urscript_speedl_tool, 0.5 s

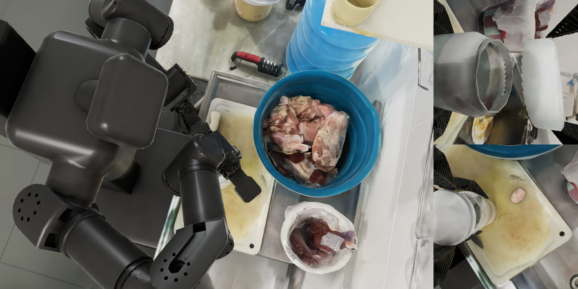R 6 1080 205, 0 100 1, -76 1 -65, 76. L 24 1208 193, 46 34 -82, -87 0 -49, 79. Camera 1314, 0 97 25, 100 0 0

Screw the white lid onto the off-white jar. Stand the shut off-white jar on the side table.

speedl(in_tool([-0.018, -0.012, 0.007, -0.02, 0.00, -0.10]), a=5) # right
rq_move(103) # right
speedl(in_tool([0.000, 0.000, 0.000, 0.00, 0.00, 0.00]), a=5) # left
rq_move(101) # left
